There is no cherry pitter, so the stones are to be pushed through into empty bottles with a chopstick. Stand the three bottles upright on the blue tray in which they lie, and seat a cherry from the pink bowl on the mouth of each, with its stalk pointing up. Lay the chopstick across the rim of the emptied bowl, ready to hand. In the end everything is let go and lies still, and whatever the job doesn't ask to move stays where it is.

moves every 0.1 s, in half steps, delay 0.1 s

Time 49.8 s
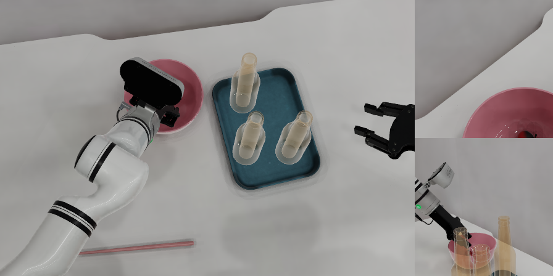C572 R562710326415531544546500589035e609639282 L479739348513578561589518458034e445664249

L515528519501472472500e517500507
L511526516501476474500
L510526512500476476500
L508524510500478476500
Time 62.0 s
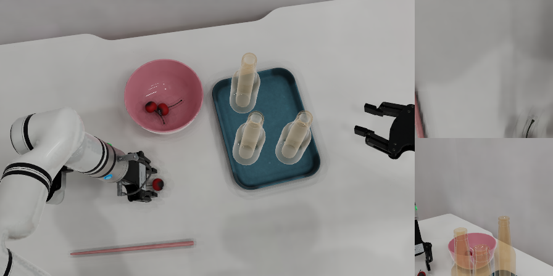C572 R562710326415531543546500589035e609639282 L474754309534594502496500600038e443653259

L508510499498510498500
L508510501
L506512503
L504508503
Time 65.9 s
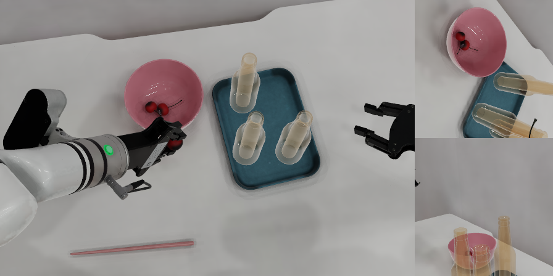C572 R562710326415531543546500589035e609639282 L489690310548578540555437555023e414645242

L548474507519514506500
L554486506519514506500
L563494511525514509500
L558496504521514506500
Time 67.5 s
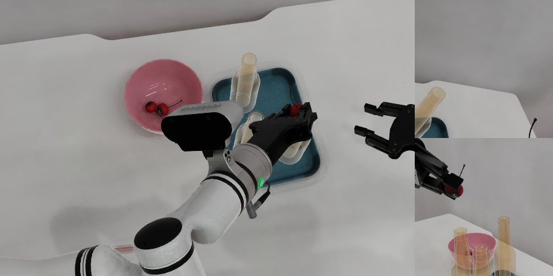C572 R562710326415531543546500589035e609639282 L534688321551551569581444482023e441659253

L520532512531510518500
L515532509531510520500
L509530506531510520500e508512489
L507528505533508520500e508510491
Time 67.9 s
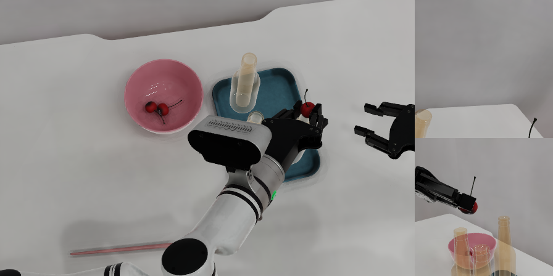C572 R562710326415531543546500589035e609639282 L538694324550539577585463463023e444664249

L505526505533508522500
L505526505531506522500
L504518503518502513500
L504518501516502511500
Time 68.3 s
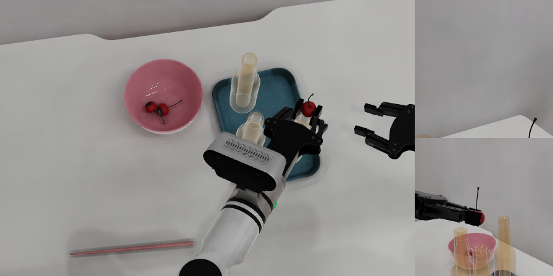C572 R562710326415531543546500589035e609639282 L539698326548530582588483455023e446666247

L503514505520502514500e512502502
L502520502518502515500e513498508
L501512504514502511500
L501514504511502508500
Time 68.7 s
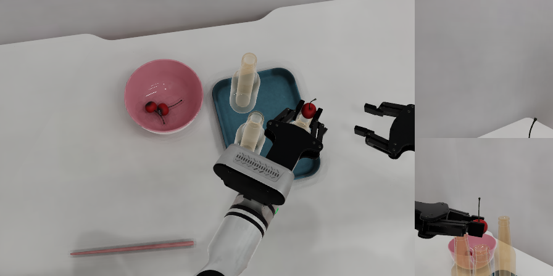C572 R562710326415531543546500589035e609639282 L539700327547524585588495452023e449667246

L504516503509502508500
L504512501505500505500
L502506498e504494509
Le500492510
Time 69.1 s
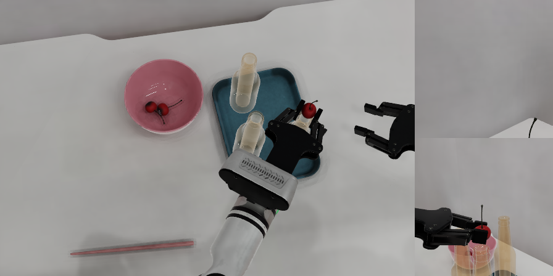C572 R562710326415531543546500589035e609639282 L540702327547522586588501452023e451668246

hold
L495500503
L496500501
L496500501
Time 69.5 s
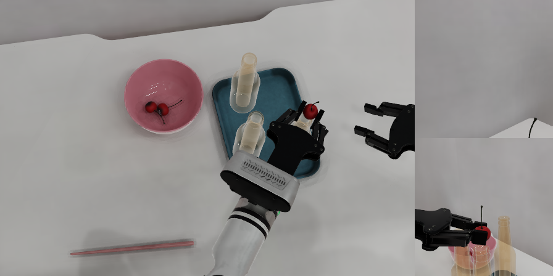C572 R562710326415531543546500589035e609639282 L540702327547521586588501452023e451667247

hold
hold
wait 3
L498506500
L498512498
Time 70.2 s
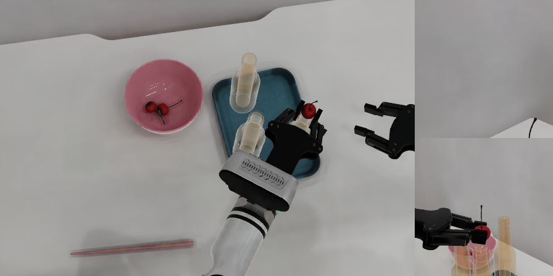C572 R562710326415531543546500589035e609639282 L540702327547521586588501452023e451667247

L498514498
L501514496
L503514496502500500500
L502514498e511496508
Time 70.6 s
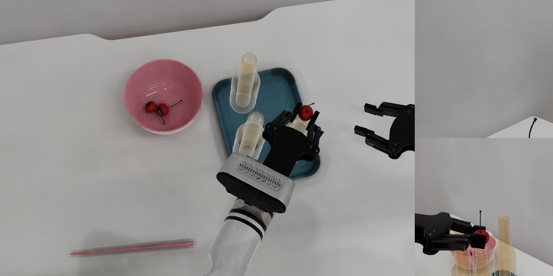C572 R562710326415531543546500589035e609639282 L539705327546521586588501452023e451668247

L503508496e508494512
hold
hold
hold
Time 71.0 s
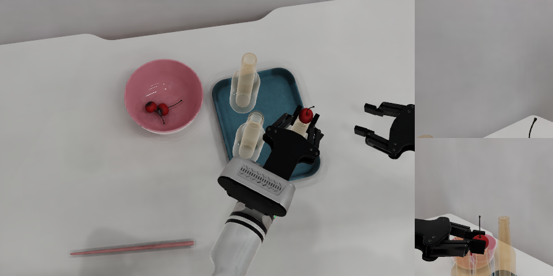C572 R562710326415531543546500589035e609639282 L539706327546521586588502452023e452667248

L500500500500500502514
L500500500500500502512
L487492483500500500508
L472486466
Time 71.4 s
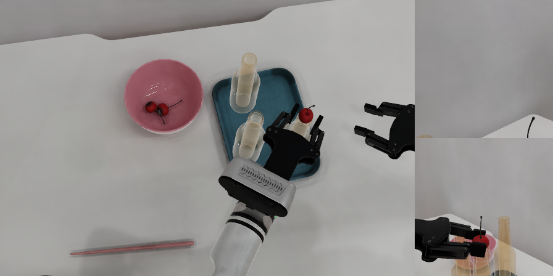C572 R562710326415531543546500589035e609639282 L538705326546521586588502452034e450667248

L450490473495498505500
L433492486494498511500e439472509
L424492494492498511500e435462513
L454494496497500508500
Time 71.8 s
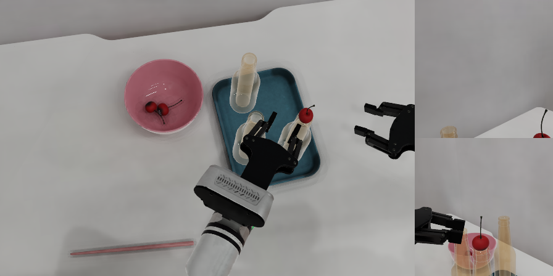C572 R562710326415531543546500589035e609639282 L526704322544527586588506453034e441663248

L457498504497500508500
L444502508492502511500
L426500515491500515500
L454496510496500509500
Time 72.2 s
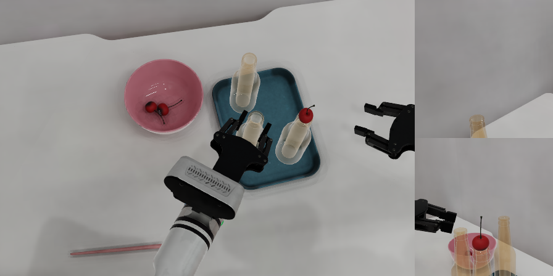C572 R562710326415531543546500589035e609639282 L516704323542532585588509453034e432657249

L456502508494500509500
L445508510492502511500
L428508517494500513500
L454504510496500509500
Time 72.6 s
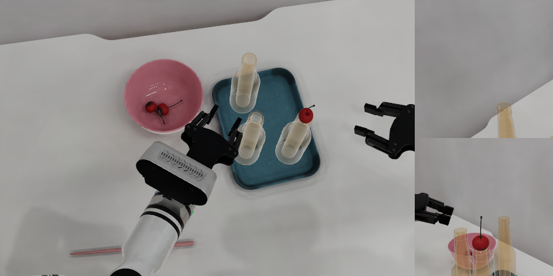C572 R562710326415531543546500589035e609639282 L503705326539540583587514453034e424648250

L458514507494502511500
L452528508492504513500
L443532512491502515500
L447538511489502516500
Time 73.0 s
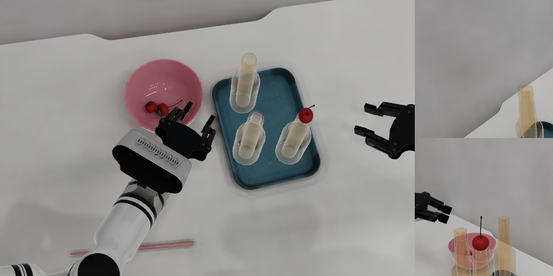C572 R562710326415531543546500589035e609639282 L495709328537546581585518451034e420642251

L449546511488502520500
L466530508492500513500
L475528506492502513500
L473536503489504518500
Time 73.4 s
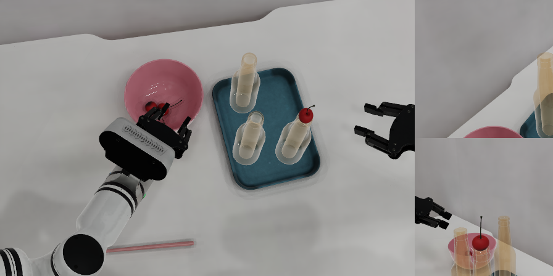C572 R562710326415531543546500589035e609639282 L486716329532555577583523449034e420636254

L466538506486504522500
L472532507486504520500
L476526508486506520500
L477526504486506520500
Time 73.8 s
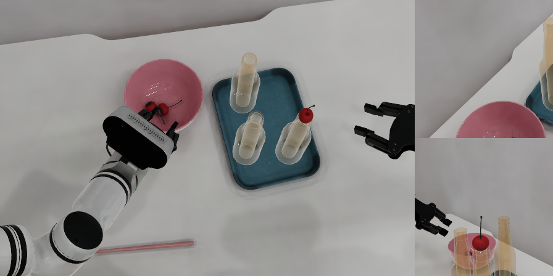C572 R562710326415531543546500589035e609639282 L480723330525566570578529445034e424629259

L481520505486506520500
L483520503484506520500
L489516504484506520500
L489518502485506518500
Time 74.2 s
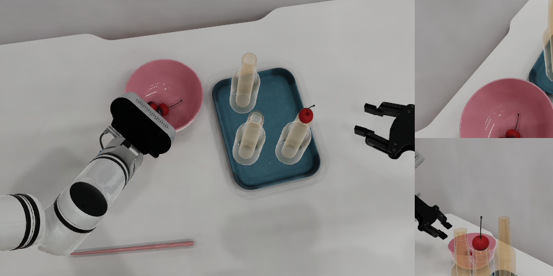C572 R562710326415531543546500589035e609639282 L475728331517577562572533439034e431621266

L498510502490506510500
L496510501492506509500
L494514499490506510500
L496514499490504512500
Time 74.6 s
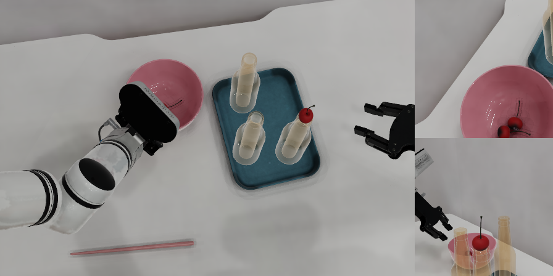C572 R562710326415531543546500589035e609639282 L473730332512582556567534434034e440615270

L496510501492504509500
L496512499493504505500
L492514501495504505500
L498510500
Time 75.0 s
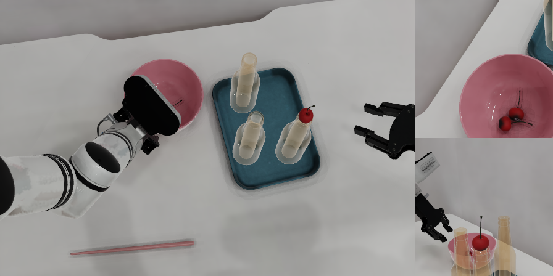C572 R562710326415531543546500589035e609639282 L471732332508586551564535432034e447613272

L503506496
L503504496
L503504496
L505502497
L505504495
L503502496
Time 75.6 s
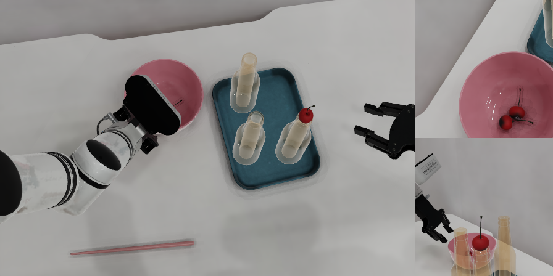C572 R562710326415531543546500589035e609639282 L471733332508586551563535431034e449613273

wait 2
L509506516
L518512536498498500500
L523512553
L526510560500498500500
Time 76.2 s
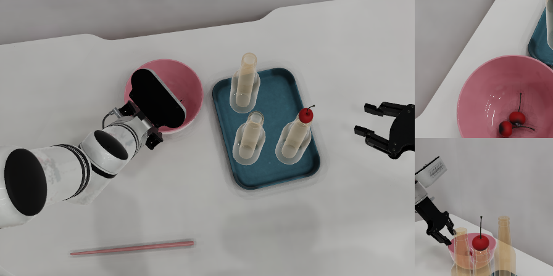C572 R562710326415531543546500589035e609639282 L473735336508587549564534431034e455615274

L525512553
L524512549
L516520535500502500500
L513524527
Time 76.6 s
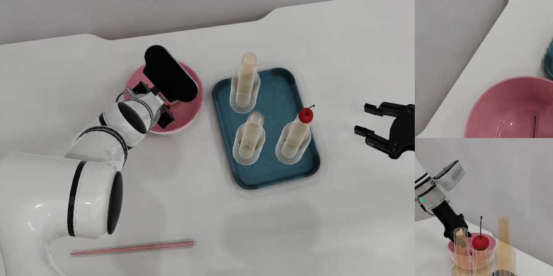C572 R562710326415531543546500589035e609639282 L477738346508587549565533432034e470622274

L508528514498500500500
L505528507
L502526502
L500524500
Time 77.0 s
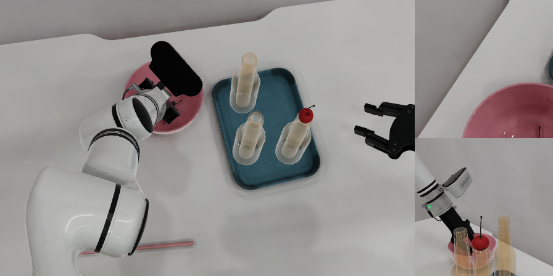C572 R562710326415531543546500589035e609639282 L479743349508587548566532432034e474632271

L500524500
L500524500
L500516498
L500512498
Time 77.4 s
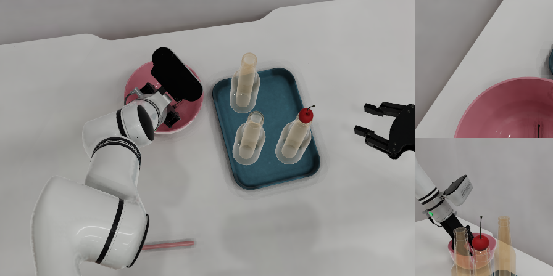C572 R562710326415531543546500589035e609639282 L479748348508587548566532432034e473638269

L500512498
L499514496
L498514498
L498514500
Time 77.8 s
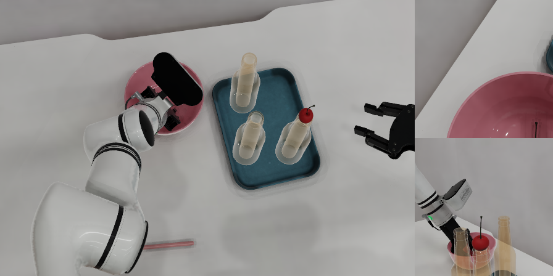C572 R562710326415531543546500589035e609639282 L479750348508587548566532432034e472641269

L500510498
L500508498
L498506502
L498504500
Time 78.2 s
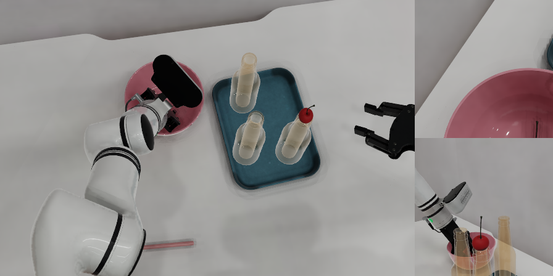C572 R562710326415531543546500589035e609639282 L478752348508587548566532432034e471644267

hold
hold
hold
hold
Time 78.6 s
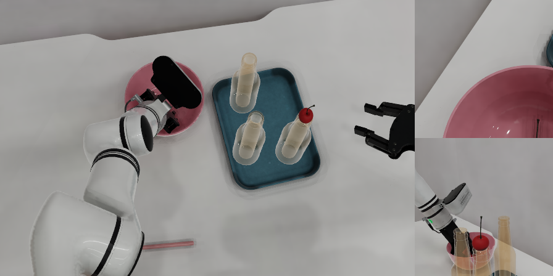C572 R562710326415531543546500589035e609639282 L478753348508587548565532431034e471645267

L500500500500500500495
L500500500500500500495
L500500500500500500494
L500502500500500500494
L500502500500500500494
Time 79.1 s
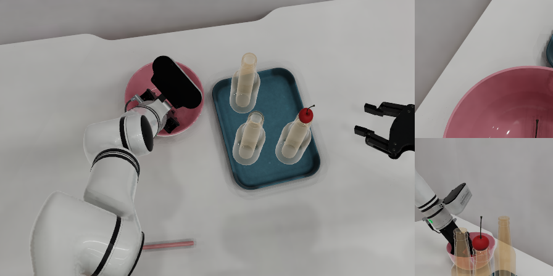C572 R562710326415531543546500589035e609639282 L478753348508587548566532432028e471645267

L500502500500500500494
L500502498500500500494
L500502498500500500494
L498502498500498500495
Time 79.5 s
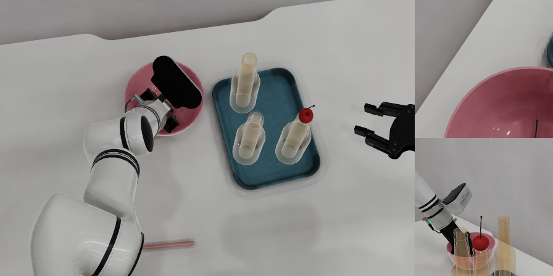C572 R562710326415531543546500589035e609639282 L478753348508587549565532431023e471645267

L500500500500498500495
L500500498500500500507
hold
L500492502
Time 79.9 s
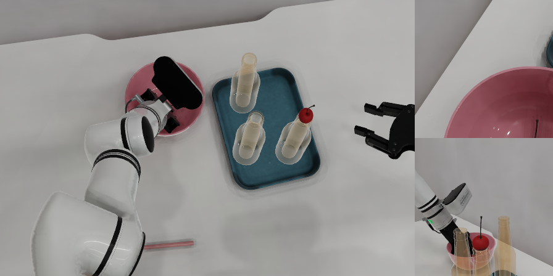C572 R562710326415531543546500589035e609639282 L478753348508587549565533431023e471644267

L499482506
L501458508
L502440511
L502422500
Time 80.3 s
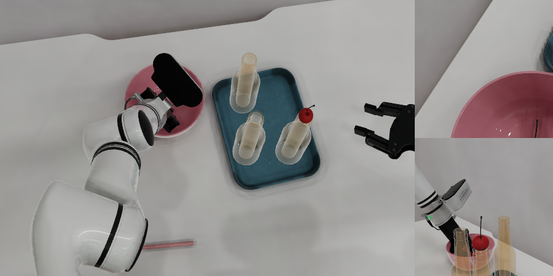C572 R562710326415531543546500589035e609639282 L478749348508588548565532431023e472637270

L499416484
L500424476
L501436474
L501464482
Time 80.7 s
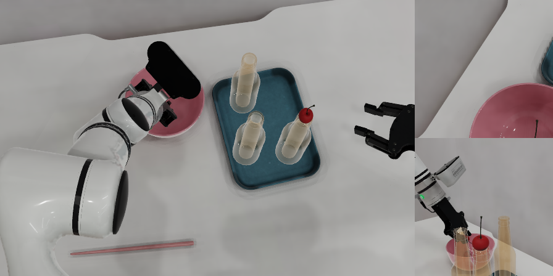C572 R562710326415531543546500589035e609639282 L478734344508587548566532432023e470618274

L503484496
L502494502
L501494504
L501494504
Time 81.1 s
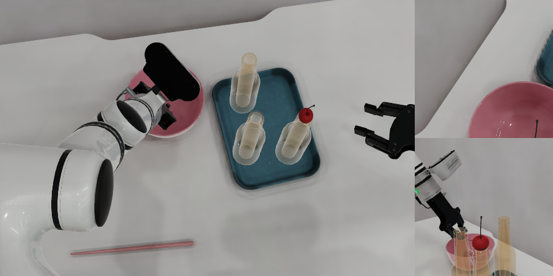C572 R562710326415531543546500589035e609639282 L478731342508587548566532432023e468613274

L502496502
hold
hold
hold
